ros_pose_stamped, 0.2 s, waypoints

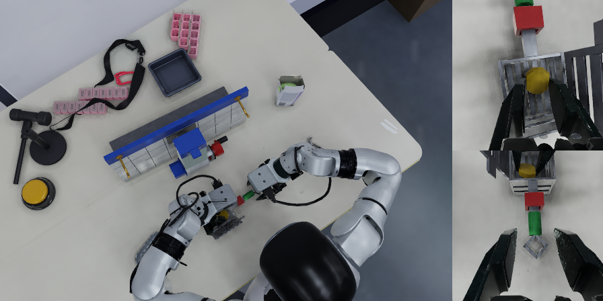R 219 -78 59, 7 64 -77, 100 -8 1, 39. L 221 25 31, -25 -41 -88, -96 19 19, 23. Camera 80 115 1139, 23 -17 -96, -59 -81 0
right_pose: {position: {x: 0.2186, y: -0.0778, z: 0.0594}, orientation: {x: -0.690, y: -0.637, z: -0.257, w: 0.226}}
right_gripper: {position: 0.0391}
left_pose: {position: {x: 0.2213, y: 0.0247, z: 0.0310}, orientation: {x: 0.633, y: -0.733, z: 0.075, w: 0.236}}
left_gripper: {position: 0.0231}

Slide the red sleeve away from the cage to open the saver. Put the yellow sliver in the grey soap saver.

right_pose: {position: {x: 0.2186, y: -0.0780, z: 0.0592}, orientation: {x: -0.691, y: -0.637, z: -0.256, w: 0.226}}
right_gripper: {position: 0.0400}
left_pose: {position: {x: 0.2197, y: 0.0244, z: 0.0290}, orientation: {x: 0.632, y: -0.734, z: 0.075, w: 0.236}}
left_gripper: {position: 0.0130}
